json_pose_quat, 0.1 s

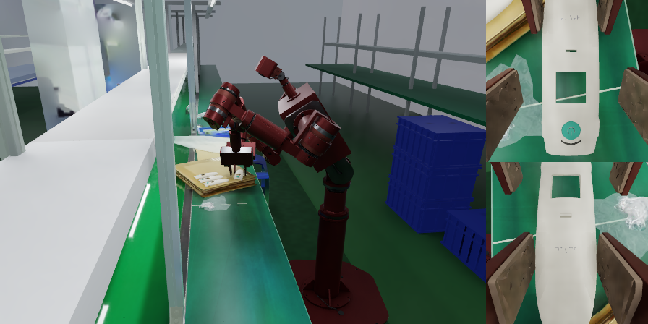R 455 -23 137, 2 67 -75, 100 -3 0, 36. L 457 32 148, -3 -40 -92, -100 2 2, 59. Base. Head 6 60. Camera 333 1569 762, 6 -94 -34, -100 -7 0
{"right": {"position": [0.455, -0.023, 0.137], "rotation": [0.250, -0.671, -0.650, -0.255], "gripper": 0.036}, "left": {"position": [0.457, 0.032, 0.148], "rotation": [0.153, 0.685, -0.699, 0.136], "gripper": 0.059}, "base": [0.000, 0.000, 0.000], "head": [0.098, 1.052]}

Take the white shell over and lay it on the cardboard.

{"right": {"position": [0.455, -0.023, 0.143], "gripper": 0.000}, "left": {"position": [0.457, 0.032, 0.159], "gripper": 0.058}, "head": [0.099, 1.052]}
